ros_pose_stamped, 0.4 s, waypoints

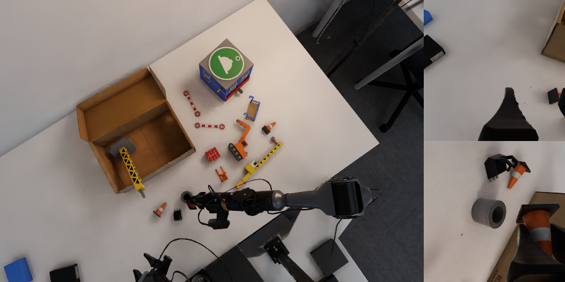R 258 141 118, 41 64 -65, 42 50 76, 22. L 190 373 206, 72 32 -62, 39 -92 -2, 48. Camera 270 65 1088, 13 -9 -99, -56 -83 0
right_pose: {position: {x: 0.2579, y: 0.1409, z: 0.1182}, orientation: {x: 0.293, y: 0.860, z: 0.405, w: 0.102}}
right_gripper: {position: 0.0224}
left_pose: {position: {x: 0.1904, y: 0.3728, z: 0.2063}, orientation: {x: -0.883, y: -0.176, z: -0.425, w: 0.098}}
left_gripper: {position: 0.0480}

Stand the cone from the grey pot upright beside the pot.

right_pose: {position: {x: 0.3143, y: 0.1375, z: 0.1374}, orientation: {x: 0.115, y: 0.918, z: 0.244, w: 0.291}}
right_gripper: {position: 0.0000}
left_pose: {position: {x: 0.1904, y: 0.3729, z: 0.2064}, orientation: {x: -0.883, y: -0.176, z: -0.425, w: 0.097}}
left_gripper: {position: 0.0484}
